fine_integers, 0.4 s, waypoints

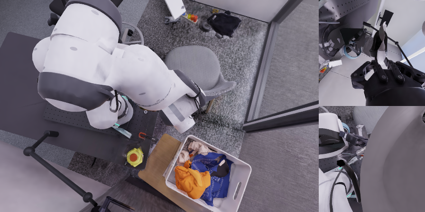R 91 195 358, -78 62 -10, -29 -22 93, 30. Camera 266 -134 1094, -7 24 -97, 96 26 0
9102,19466,35790,12375,-16955,-18280,3002

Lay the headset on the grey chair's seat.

21964,24168,40319,16169,-17655,-14698,2
